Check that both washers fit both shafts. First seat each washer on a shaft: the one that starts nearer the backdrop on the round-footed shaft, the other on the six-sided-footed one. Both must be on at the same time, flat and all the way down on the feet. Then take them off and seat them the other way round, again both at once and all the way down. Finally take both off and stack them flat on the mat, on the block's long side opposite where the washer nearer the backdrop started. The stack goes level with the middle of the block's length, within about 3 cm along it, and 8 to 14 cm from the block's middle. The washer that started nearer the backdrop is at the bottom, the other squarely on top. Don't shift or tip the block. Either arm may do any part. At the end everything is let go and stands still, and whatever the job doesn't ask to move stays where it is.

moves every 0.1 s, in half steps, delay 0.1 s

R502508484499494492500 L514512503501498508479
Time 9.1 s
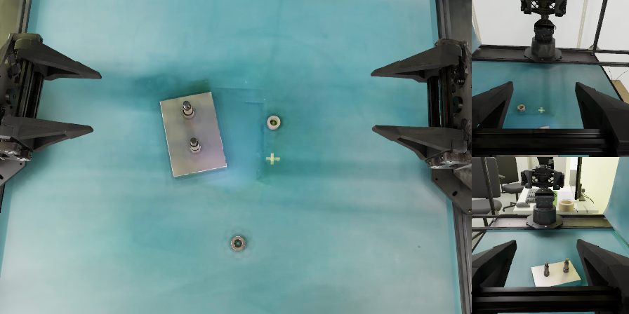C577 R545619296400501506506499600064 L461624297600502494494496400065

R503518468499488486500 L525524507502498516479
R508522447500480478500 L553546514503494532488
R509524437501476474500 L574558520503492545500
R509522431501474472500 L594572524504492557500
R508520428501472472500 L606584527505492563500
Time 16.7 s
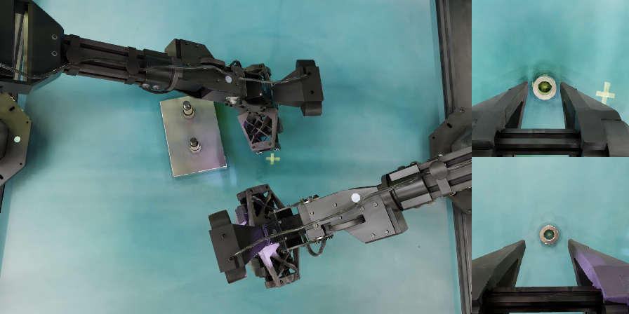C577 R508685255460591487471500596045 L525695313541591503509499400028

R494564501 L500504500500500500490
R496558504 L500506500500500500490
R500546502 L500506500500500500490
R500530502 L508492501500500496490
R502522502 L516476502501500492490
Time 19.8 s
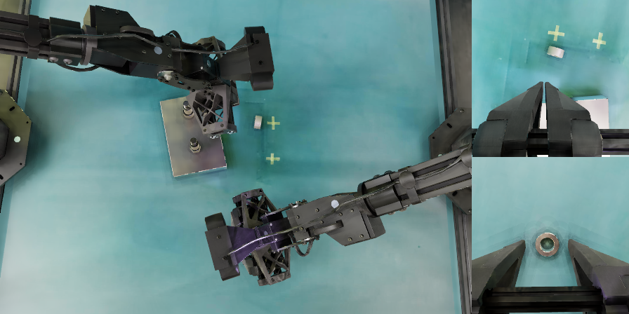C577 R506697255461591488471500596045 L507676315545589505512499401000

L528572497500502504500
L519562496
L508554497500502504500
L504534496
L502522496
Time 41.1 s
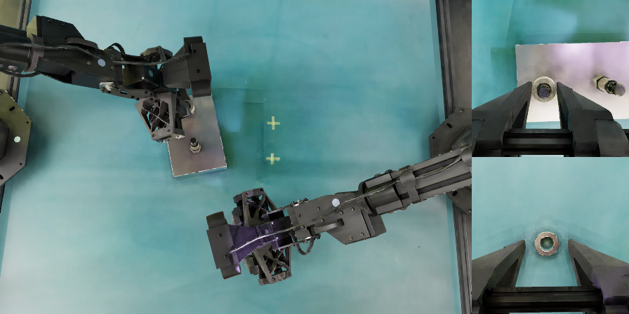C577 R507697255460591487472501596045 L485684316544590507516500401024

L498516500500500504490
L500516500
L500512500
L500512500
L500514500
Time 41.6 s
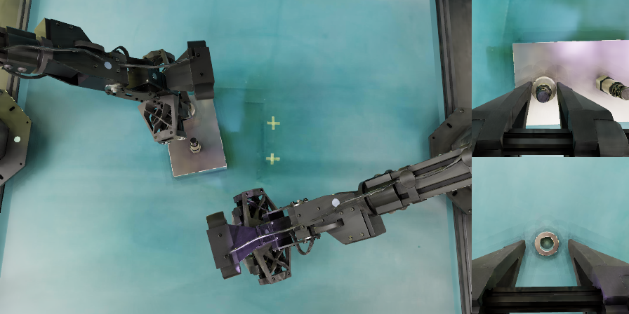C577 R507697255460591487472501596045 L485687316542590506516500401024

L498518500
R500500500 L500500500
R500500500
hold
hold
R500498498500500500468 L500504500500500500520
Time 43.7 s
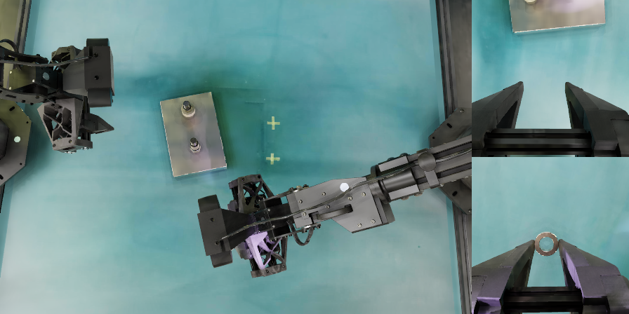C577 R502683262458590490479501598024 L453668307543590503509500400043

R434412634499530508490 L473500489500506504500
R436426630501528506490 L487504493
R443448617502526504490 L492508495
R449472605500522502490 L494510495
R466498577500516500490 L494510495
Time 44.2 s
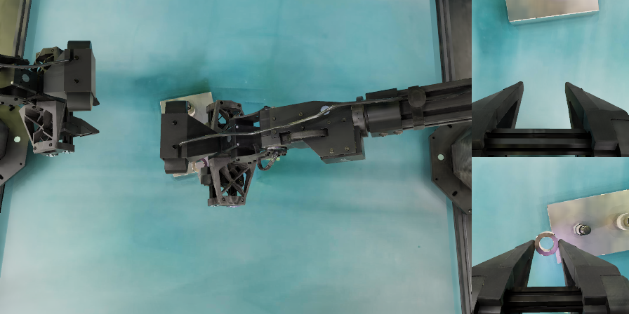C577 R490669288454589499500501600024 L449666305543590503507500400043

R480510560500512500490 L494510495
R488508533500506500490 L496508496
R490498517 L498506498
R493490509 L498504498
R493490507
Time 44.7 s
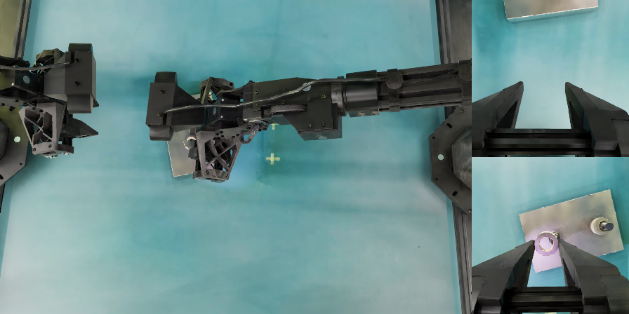C577 R487672296456590502506501600024 L448667305542591502506499400043

R493492509
R495490508
R497494506
R498496504
R498496502
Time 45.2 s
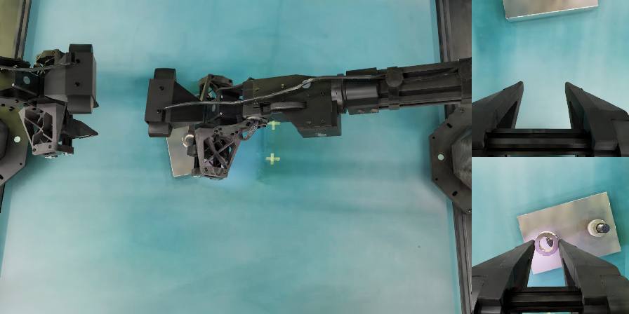C577 R486671297455589502506501600024 L448667305542591502506499400043

hold
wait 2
R506508505
R511518509500502500490
R511526509
R512532505
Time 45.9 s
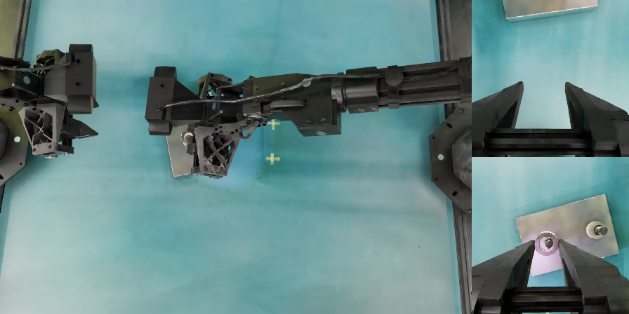C577 R486672298454589502506501600024 L448667305542591502506499400043

R508524503
R510522499
R510520499
R510518499
R510518499
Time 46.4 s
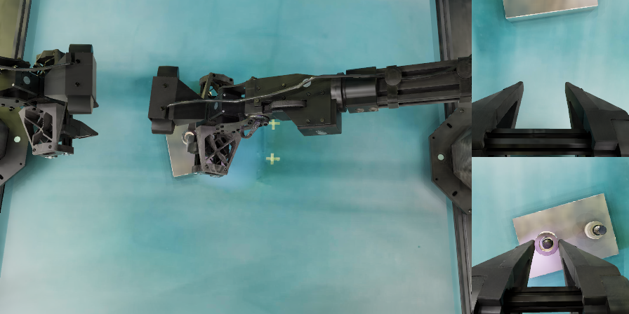C577 R486673299453588503507501600024 L448667305542591502506499400043

R510518501
R506512501
R504508498
R502504500
hold
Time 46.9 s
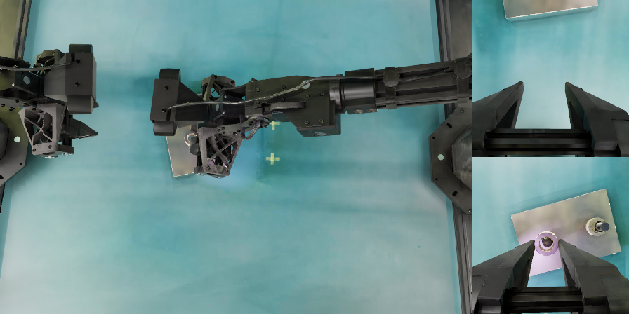C577 R487675299455589503507501600024 L448667305542591502506499400043

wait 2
R502504498
R504506500
R504510500
R502514500
R500510500
R502510500
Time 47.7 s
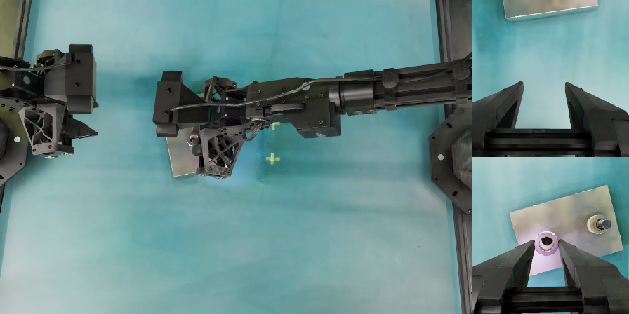C577 R488677299455589503507501600024 L448667305542591502506499400043

R506510499
R506510499
R504512498
R504514498
R506516499
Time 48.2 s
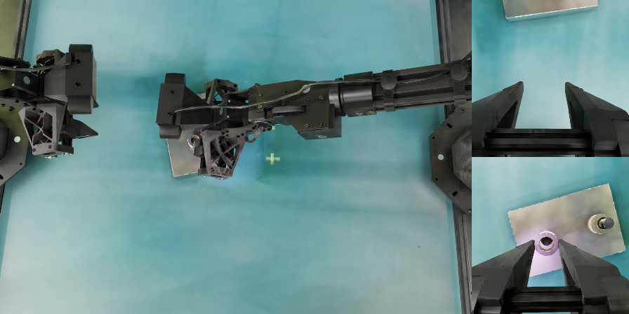C577 R488679299454589503507500600024 L448667304542591502506499400043

R504516498
R504516498
R502518500
R500518500
R500518500
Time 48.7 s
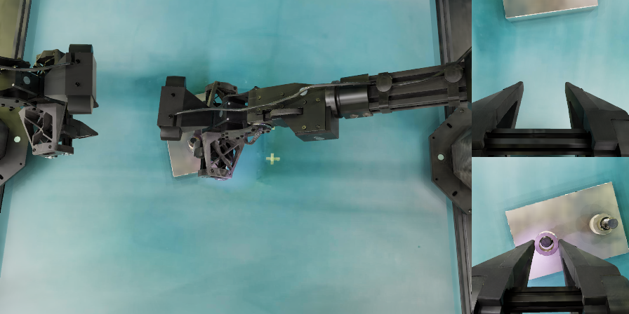C577 R488681299454589503507500600024 L448667304542591502506499400043

R498520500500502496490
R500524500499502492490
R500520498499500492490
R500512500
R500512500
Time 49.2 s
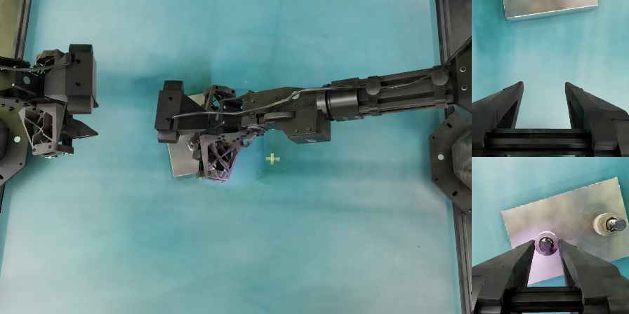C577 R487685299457590503508501600024 L448667304542591502506499400043

R500516500
R498512500500500496490
R498514500
R500516500
R500518500
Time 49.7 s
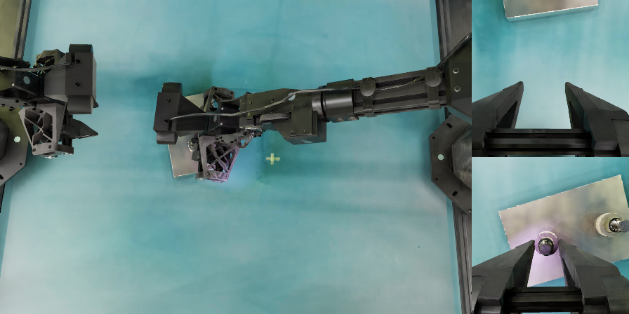C577 R487687299458591503508501600024 L448667304542591502506499400043

R500500500500500500490
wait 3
R500502498500500500521
R498500498500498500521
R494486501500500504514
R486472501501500508500
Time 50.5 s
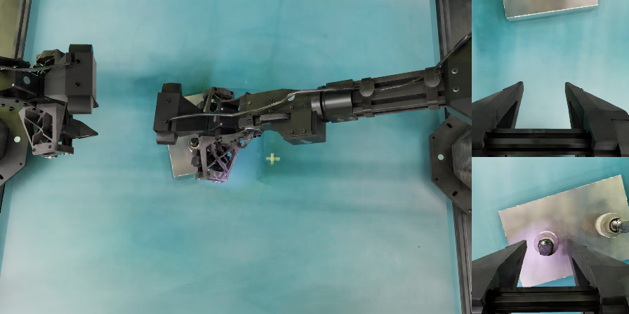C577 R487687299458591503508501600043 L448667304542591502506499400043

R486456501501500506500
R488438501
R487410505499502506500
R485392510499502508500
R480416540499508506500
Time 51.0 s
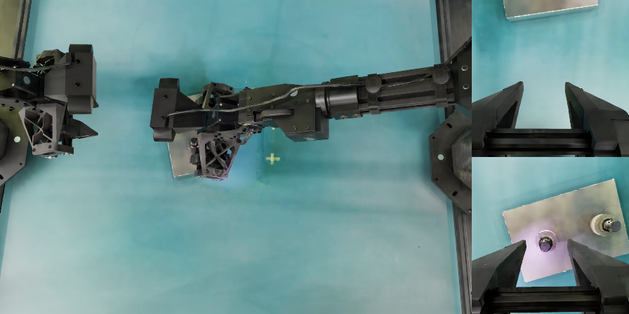C577 R487681299458591503508500600043 L448667304542591502506499400043

R477450568500514502500
R477478586500518502500
R477498588500518502500
R486534557500512500500
R495560528
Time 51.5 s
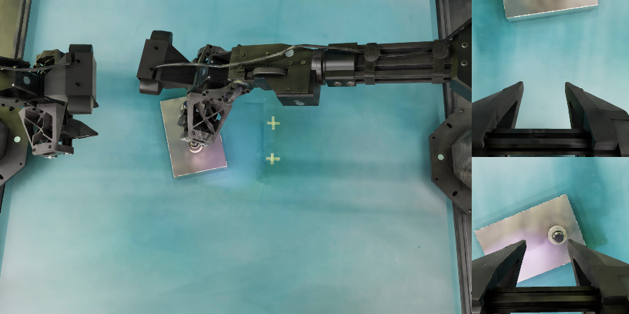C577 R484676314459591507518500598043 L448667304542591502506499400043

R495558508
R498550500
R498528496
R498510496
R496496496
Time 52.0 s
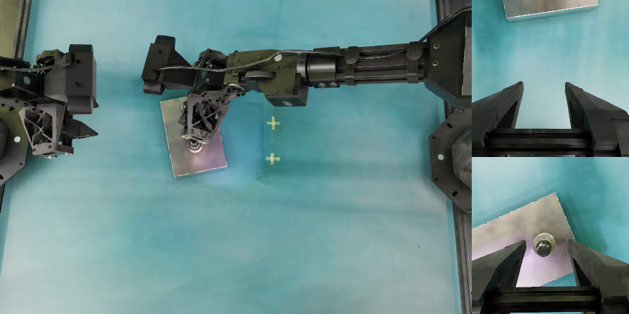C577 R483687316459591508520500598043 L448667304542591502506499400043

R498498496
R499498494
R499498494
hold
hold
R500498496
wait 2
R498496500
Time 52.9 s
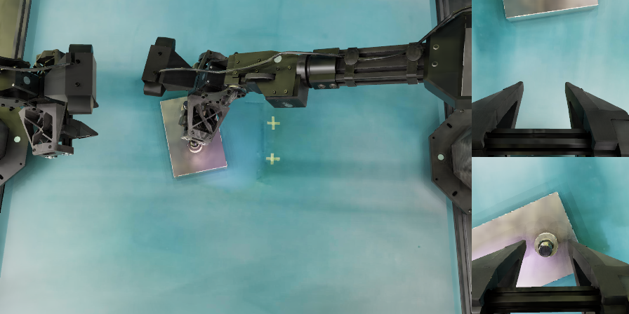C577 R484687316459591508520500598043 L448667304542591502506499400043

R498496502
hold
R498498500500500500470
R498496500500500500470
R500496500500500500482
R498496502500500500490
R498498500500500500490
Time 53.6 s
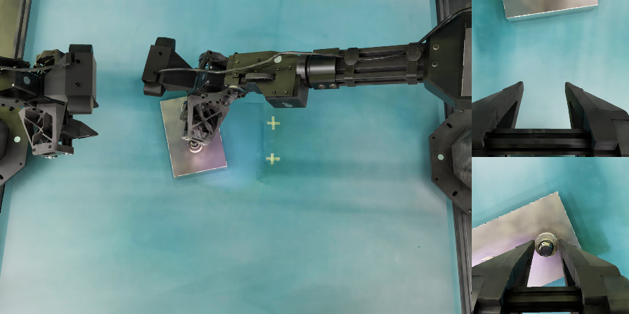C577 R484687316459591508520501598024 L448667304541591502506499400043

R500498502500500500490
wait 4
R492484501502500504490
R486472503501500506490
R485466504501500506490
R490462503
R490450503501500506490
R490440503501500506490
R492428503501500506490
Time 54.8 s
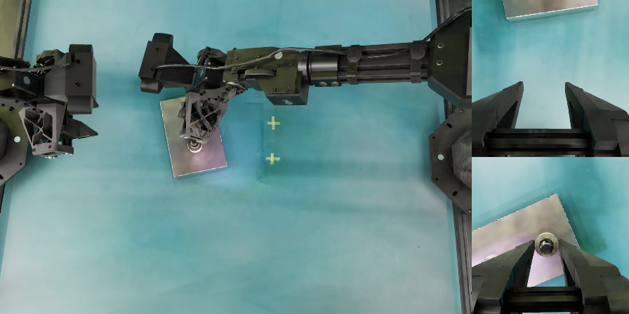C577 R483683316460591508520501598024 L448667304541591502506499400043

R492422503501500506490
R506430499 L506496501500498498500
R521438496500500502490 L510488501
R546464487500498498490 L524494499500502496500
R571492475 L541500494
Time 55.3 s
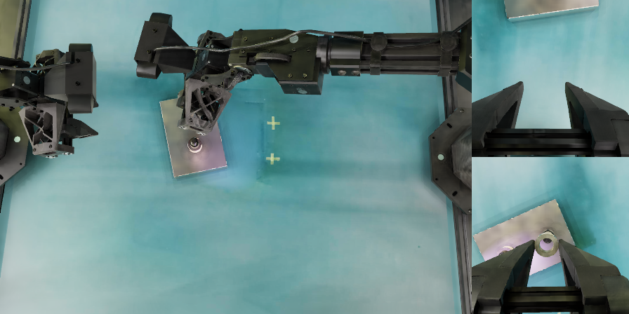C577 R485669315458590508520501598024 L449667305542591502506499400043

R598502464498496496490 L572512487500506498500
R613500458500494498490 L594518482500508498500
R617496456 L621526479500510496500
R615498458500494500490 L635530476500510496500
R600504464 L635530478500508496500
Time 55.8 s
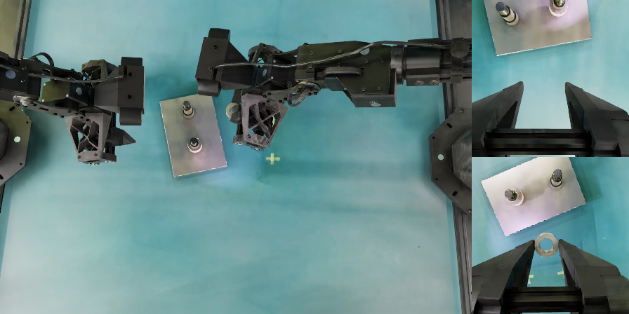C577 R506667308459591506517501599024 L466673302541591500502499400043

R588510471500496500490 L627528481500506496500
R567512479 L598532488500504496500
R550512483500496498490 L573536492
R529516491 L539538494
R515516496 L515536496500502498500
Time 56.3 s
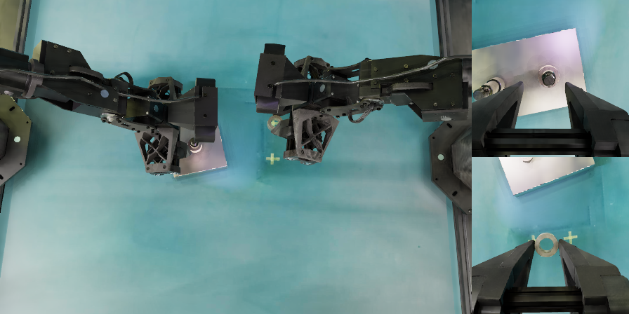C577 R522666302457590505514501599024 L487684300540592499499500400043

R508518499 L502520496
R506518499 L500506496
R506518499 L500496496
R506518499 L500492496
R504514498 L500494496
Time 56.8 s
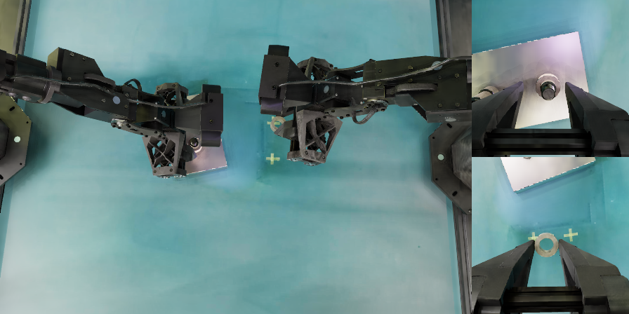C577 R522666302457590505514501599024 L487687300540592499499500400043

R504512500 L500492496
R502510500 L500492496
R502508500 L502492498
L500494498
L502492500
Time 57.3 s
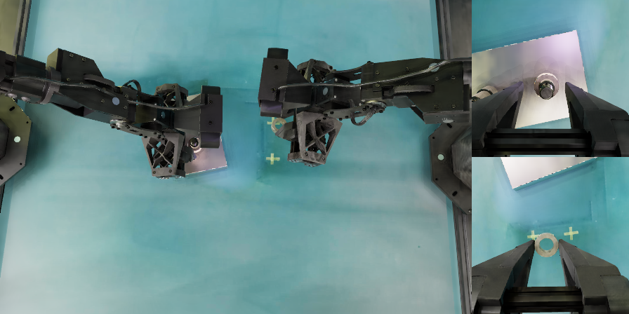C577 R523668302459591505514501599024 L487687299540592499499500400043

L502494500
hold
hold
hold
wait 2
L500500498500500500470
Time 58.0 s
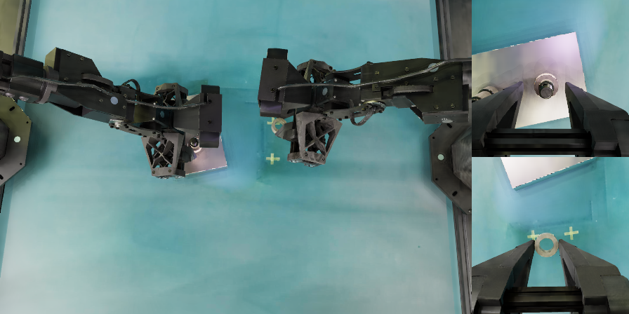C577 R523668302459591505514501599024 L487686299541591499499500400043

L500500496500502500470
L500500496500502498482
L500500500500500500490
L500500502500500500490
L500500502500500500490
